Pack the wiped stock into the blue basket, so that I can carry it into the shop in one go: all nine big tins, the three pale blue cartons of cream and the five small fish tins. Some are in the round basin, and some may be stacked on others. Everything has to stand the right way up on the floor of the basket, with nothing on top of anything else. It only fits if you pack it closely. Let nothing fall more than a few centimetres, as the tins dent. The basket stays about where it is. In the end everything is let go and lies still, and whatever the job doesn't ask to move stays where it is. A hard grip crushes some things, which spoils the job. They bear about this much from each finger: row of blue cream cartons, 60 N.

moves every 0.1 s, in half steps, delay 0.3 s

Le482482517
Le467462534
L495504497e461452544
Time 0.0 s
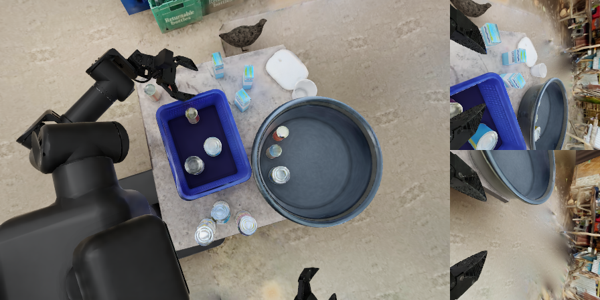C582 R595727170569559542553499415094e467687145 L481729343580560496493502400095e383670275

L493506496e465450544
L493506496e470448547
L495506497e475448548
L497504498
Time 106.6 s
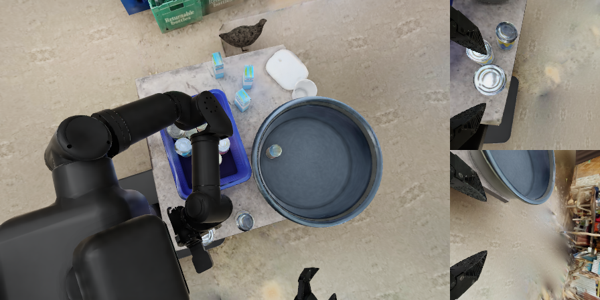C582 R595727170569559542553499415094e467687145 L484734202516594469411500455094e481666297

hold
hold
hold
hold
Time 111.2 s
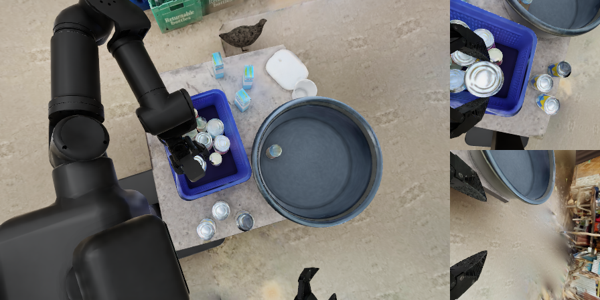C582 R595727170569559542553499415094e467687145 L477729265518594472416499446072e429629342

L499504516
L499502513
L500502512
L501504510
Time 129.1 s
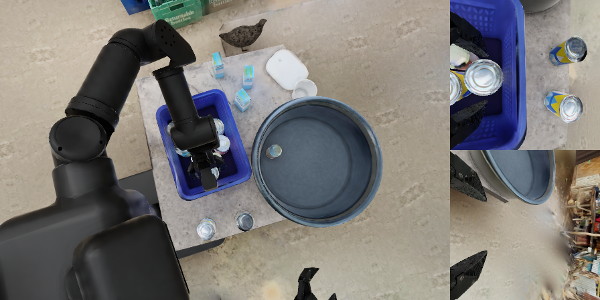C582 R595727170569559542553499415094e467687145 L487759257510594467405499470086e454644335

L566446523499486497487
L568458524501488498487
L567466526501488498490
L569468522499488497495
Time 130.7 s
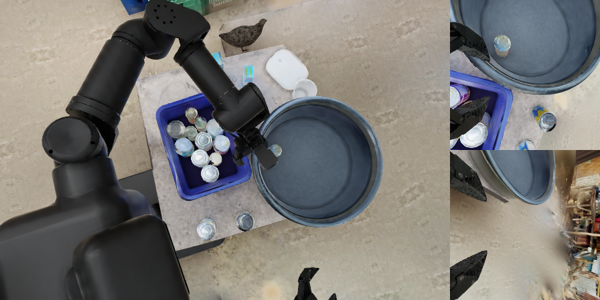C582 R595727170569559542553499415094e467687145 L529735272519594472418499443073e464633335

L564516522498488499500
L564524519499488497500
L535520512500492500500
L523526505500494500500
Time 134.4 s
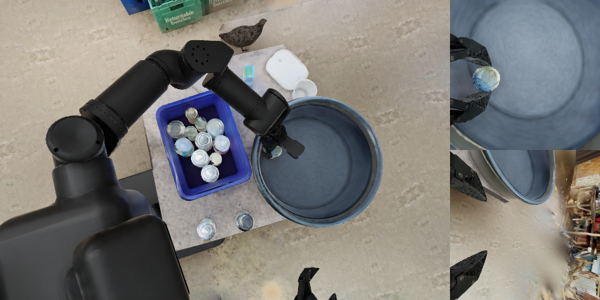C582 R595727170569559542553499415094e467687145 L556759282526594477433500426049e479646320

hold
L499476502
L499454502
L508418503
L512396500
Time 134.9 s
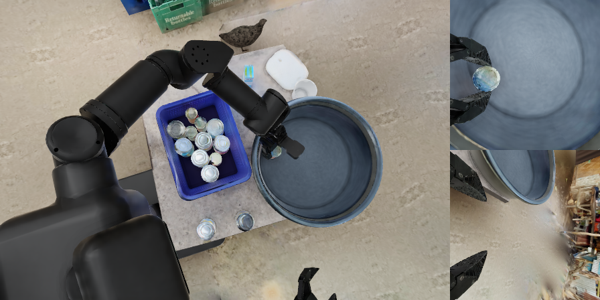C582 R595727170569559542553499415094e467687145 L555759282525594477433499426050e478645321

L510384499499510497490
L506380499499520497490
L484388499502530497490
L466396497502536497490
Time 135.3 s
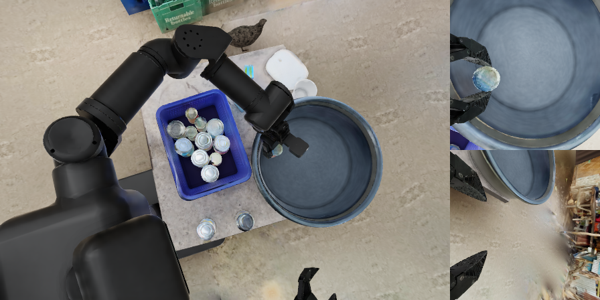C582 R595727170569559542553499415094e467687145 L554744282523594476432498427050e477638326

L445420494501536498490
L438438494502532497490
L433458491501528498490
L435470490499524497490
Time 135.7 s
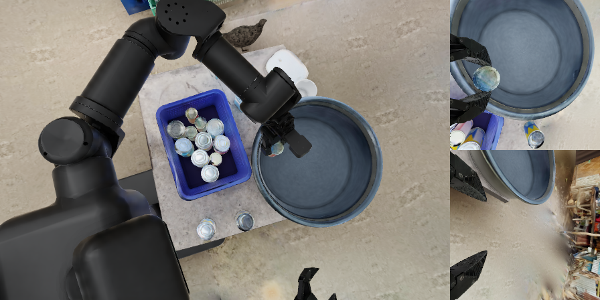C582 R595727170569559542553499415094e467687145 L548723280518594471418499443050e472626332

L437480491499524497490
L433484491500524500490e459478517
L434488489500524500490e460480515
L435492490500524500490
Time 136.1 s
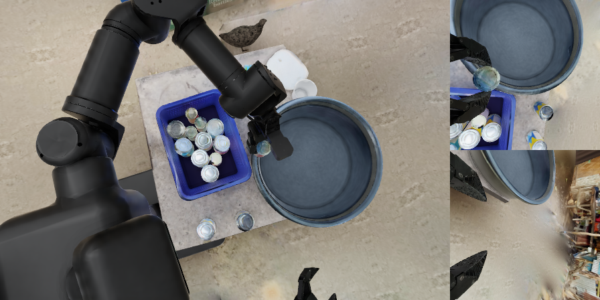C582 R595727170569559542553499415094e467687145 L534716279513594469408500460050e463620338

L433496491500524500490
L431500489498524499490
L431502489498524499490
L429504488500524500490
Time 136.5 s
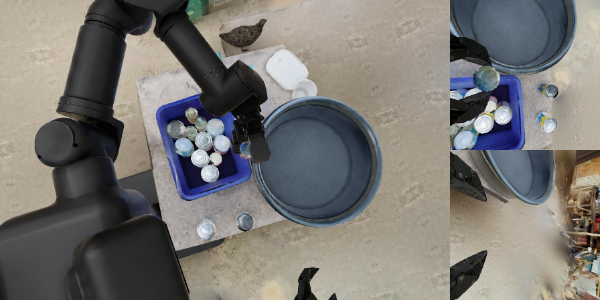C582 R595727170569559542553499415094e467687145 L521714277507594467403499477050e455617341

L430506487500524500490
L430508487500524500490
L429512488499524502490
L430512487497524501490
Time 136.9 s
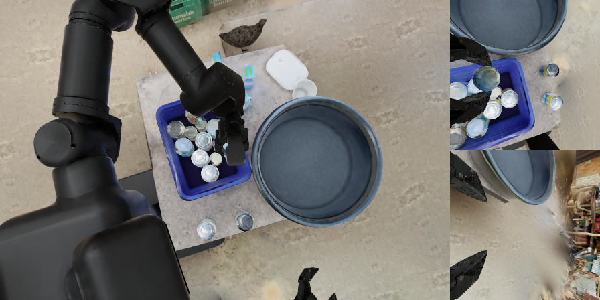C582 R595727170569559542553499415094e467687145 L507715275502594466400500494050e445617343

L432514488498524499490
L429514488499524502490
L428516487499524502490
L430518487499522502490
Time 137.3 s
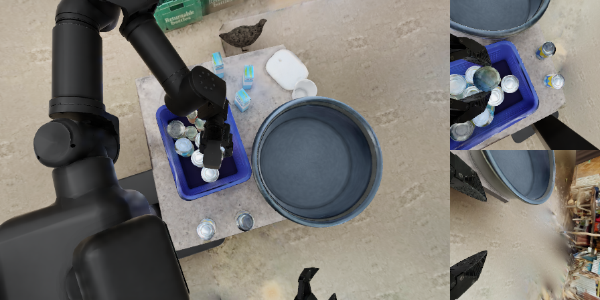C582 R595727170569559542553499415094e467687145 L493717273496594466401500512050e437619343

L426520486499522502490
L428522487499524502490
L453514489498514503490
L460512492498512503490
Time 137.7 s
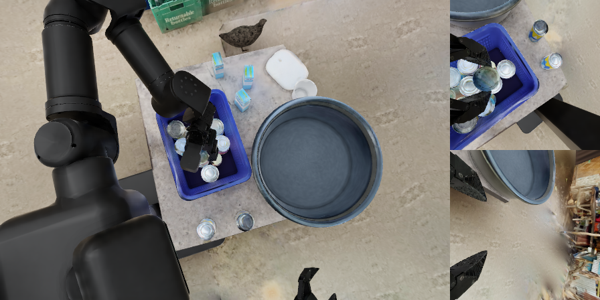C582 R595727170569559542553499415094e467687145 L480720271491594468404501529050e429621343

L459512493500514500490
L455514493499514502490
L472508492499508502490
L479510496499506502490
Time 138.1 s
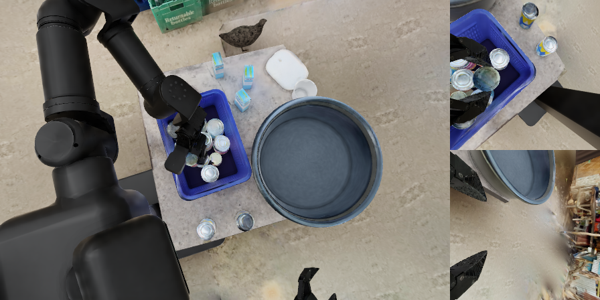C582 R595727170569559542553499415094e467687145 L471724270487594469409500540050e424622343

L479510496500508500490
L479510496500508500490
L482508495
L484508495499504502490
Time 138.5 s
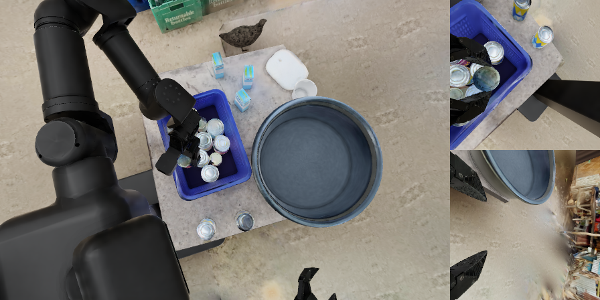C582 R595727170569559542553499415094e467687145 L465726269484594470411500547050e422623342

L486506496499506502490
L488506497
L488506497500504500490
L488506497500504500490
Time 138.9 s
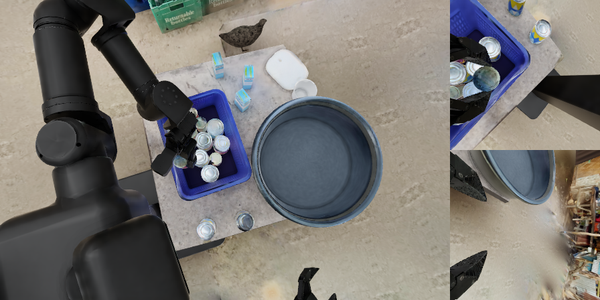C582 R595727170569559542553499415094e467687145 L462727268483594470413500550050e421623342

L493502496
L495500497
hold
hold
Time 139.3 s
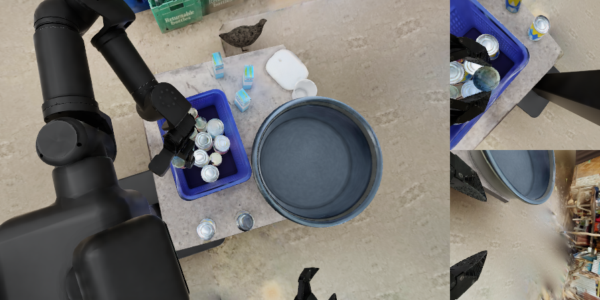C582 R595727170569559542553499415094e467687145 L460728268482594471414500552050e421623342

L499528497
L499556497
L493570503
L492570502
L493572500
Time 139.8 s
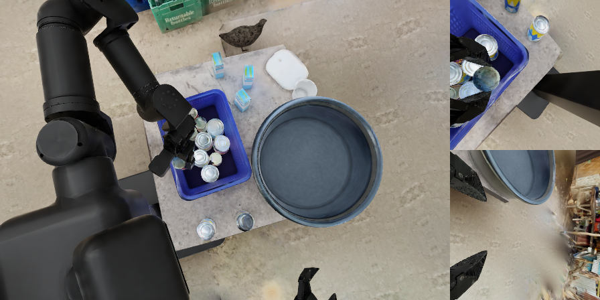C582 R595727170569559542553499415094e467687145 L461732268483594470414501552050e424624342

L494566501
L494544501
L496534502
L502534501
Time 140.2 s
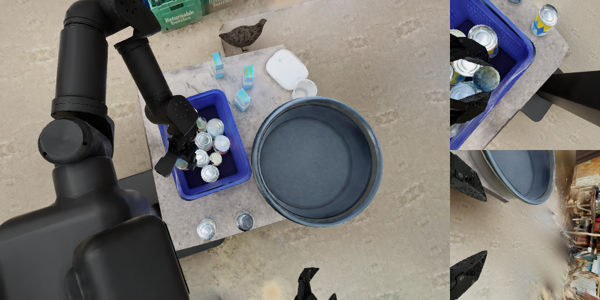C582 R595727170569559542553499415094e467687145 L461744268483594471414501552050e436627343

L502534501
L500520500
L500516500
L503516499
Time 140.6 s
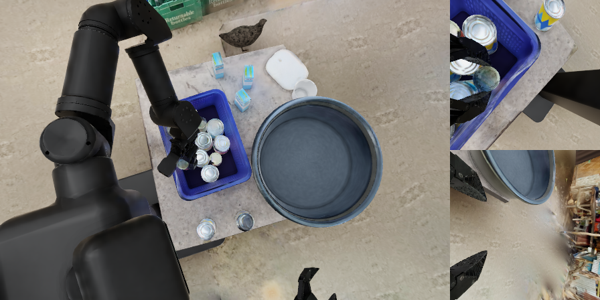C582 R595727170569559542553499415094e467687145 L460753268482594471415500552050e442631341

L502516501
L500514500
L501510498
L501508498
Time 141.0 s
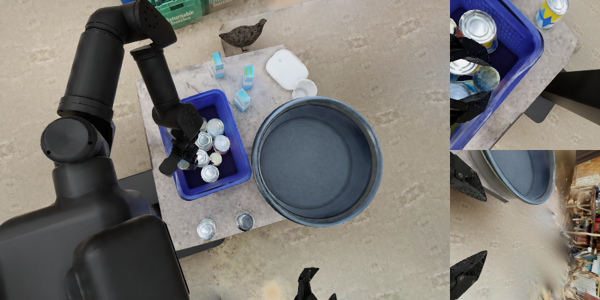C582 R595727170569559542553499415094e467687145 L460757268482594471415500552050e445633341

L501510498
L499510497
L501506498499502502514
L503504499500502500507
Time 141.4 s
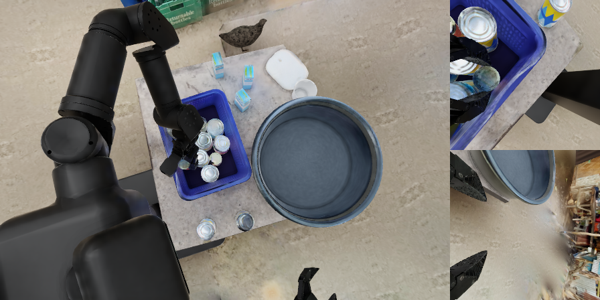C582 R595727170569559542553499415094e467687145 L460758268482594471415500552050e446634340

L503502499500502500505
hold
hold
hold
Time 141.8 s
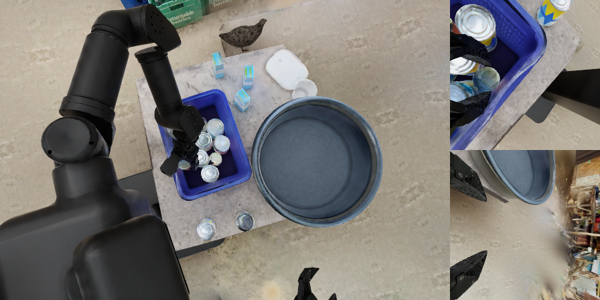C582 R595727170569559542553499415094e467687145 L460760268481594471415499553055e447634340

L500490500
L500480500
L502462501
L503450502
L512446481499494497500
L519446462499490497500
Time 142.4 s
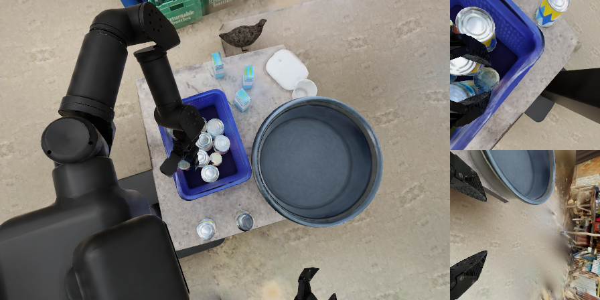C582 R595727170569559542553499415094e467687145 L460757268481594471415499553056e446633340

L521462445498492499540
L525480438498492499540
L519492432498494499532
L518496431500494500514
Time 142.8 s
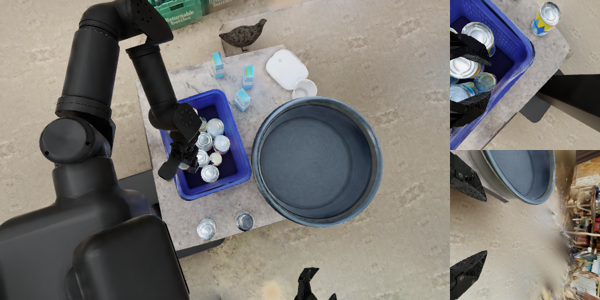C582 R595727170569559542553499415094e467687145 L462747264482594470413499549059e444631341

L518500431500492500500
L521502430498492499500
L518506431497492501500
L519506429498494499500
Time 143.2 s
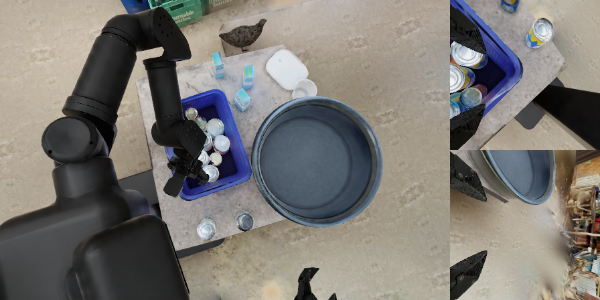C582 R595727170569559542553499415094e467687145 L467746251484594470410499544096e455637337

L521508433498492499500
L519510432497492501500
L520512435500492500500
L521512433500492500500
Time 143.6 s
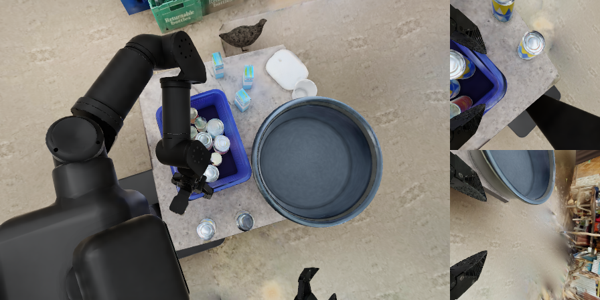C582 R595727170569559542553499415094e467687145 L471747238487594469408500539095e465646329

L519512432500492500500
L520514435500490500500
L519514432498492499500
L520516435498492499500
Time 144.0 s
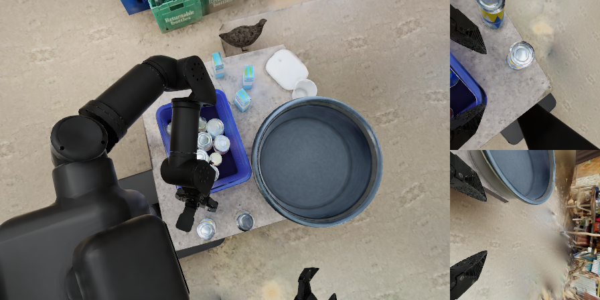C582 R595727170569559542553499415094e467687145 L475749225488594468406500533095e472656318

L510510461
L509510468499494502500
L512512465502494501500
L513510461500494500500
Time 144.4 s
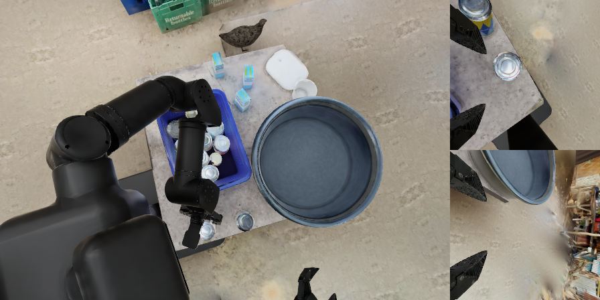C582 R595727170569559542553499415094e467687145 L479752214491594467404500528095e475664308

L506506475
L505510484
L506510483500498500500
L506510483
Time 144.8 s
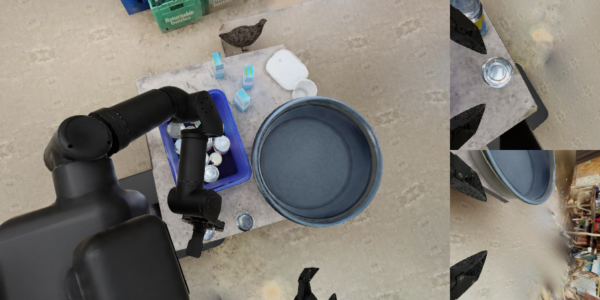C582 R595727170569559542553499415094e467687145 L481754206492594466403500525095e476668301

L504508486500496500500
L503506488
L503506488
L504506490
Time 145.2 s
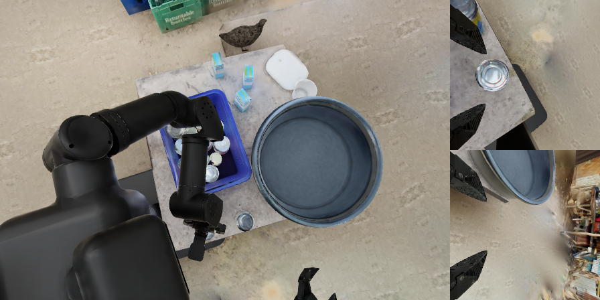C582 R595727170569559542553499415094e467687145 L482756203492594466403500523095e476670298

L504506490
L502504489500498500500
L502502494
hold
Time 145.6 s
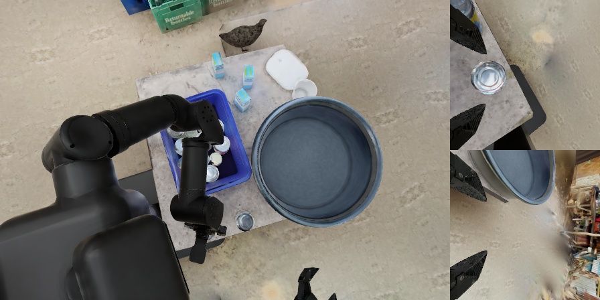C582 R595727170569559542553499415094e467687145 L483757201492594466402500522095e476671296

hold
hold
L502512501
L502522501
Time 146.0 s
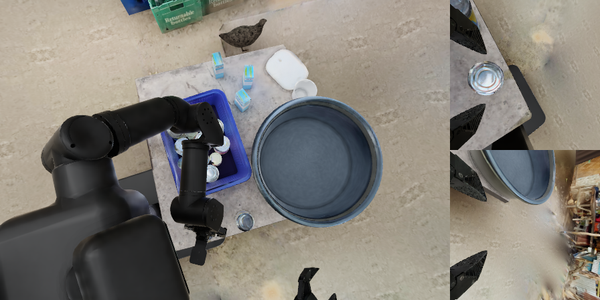C582 R595727170569559542553499415094e467687145 L483757200493594466402500521095e476671295

L498520499
L498516499
L499512497
L498512499
L498512499
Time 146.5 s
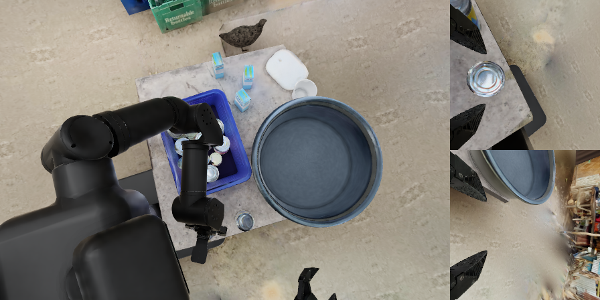C582 R595727170569559542553499415094e467687145 L484760200493594466402500521095e476672294

L498510499
L498508499
L499508497
L499506497500500500460
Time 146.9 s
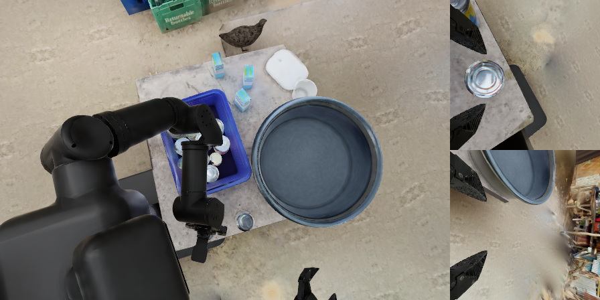C582 R595727170569559542553499415094e467687145 L484763200493594466402500521095e475672294

L499500497500500500460
L498498499500500500460
L500500500500500500460
L500500500500500500460
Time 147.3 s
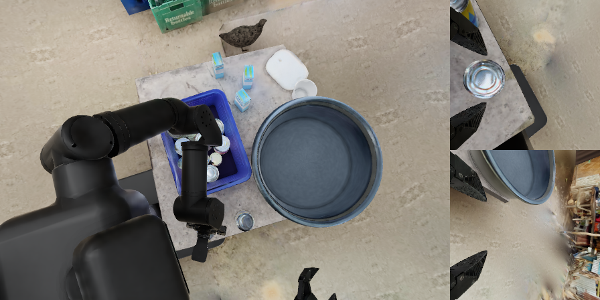C582 R595727170569559542553499415094e467687145 L484764200493594467402500521084e475673294

L500500500500500500460
L500476500500504500460
L499452502
L501420506498508499490
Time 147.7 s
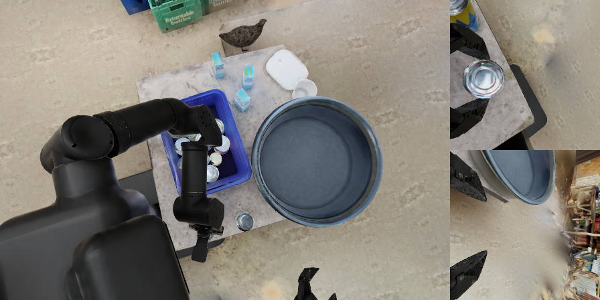C582 R595727170569559542553499415094e467687145 L484764200493594467402500521072e475672294

L502402515498510499490
L500396533498512496490
L497396546498512496490
L488412564499512497490
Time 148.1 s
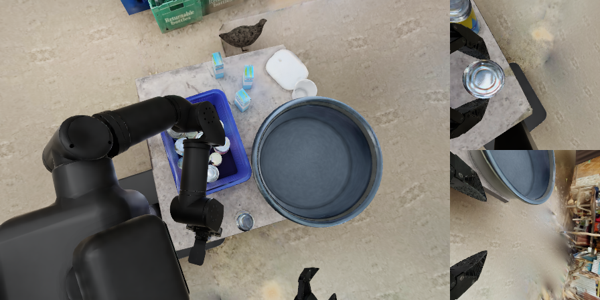C582 R595727170569559542553499415094e467687145 L481753202490594467403498525072e478669296

L488426571499510497490
L487450572501508498490
L487466565499508497490
L484478566499508497490
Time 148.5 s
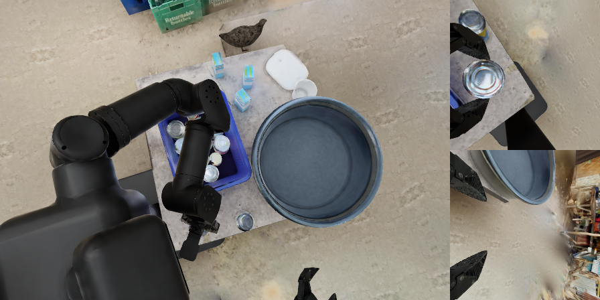C582 R595727170569559542553499415094e467687145 L479735212488594467406499533072e481659307

L485484569501508498490
L484490570501508498490
L486494571501506498490
L490498546
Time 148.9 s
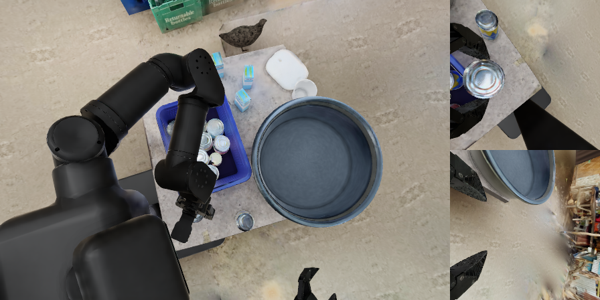C582 R595727170569559542553499415094e467687145 L475729225486594468408500538072e477648320

L493502538502504501490e481458526
L491502537e477456528
L493506548501502498490
L500504531
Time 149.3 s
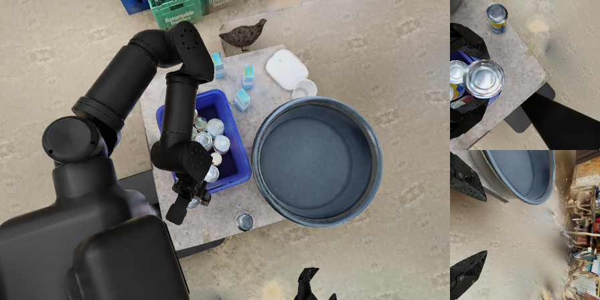C582 R595727170569559542553499415094e467687145 L472728236485594469409499542072e470638330

L498504522500502500490
L497506519
L498508522503502499490
L497506517
